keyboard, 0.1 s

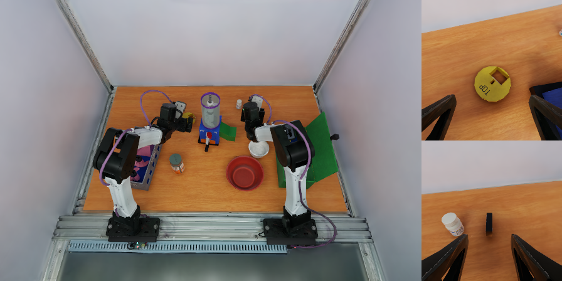R 195 889 703, 18 42 89, 98 0 -20, 51. L -146 881 642, 26 61 75, 94 0 -33, 91. Camera 966, -1 86 51, 100 1 0

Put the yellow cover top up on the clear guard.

R> f4 w8 x1 L> d3 f8 w7
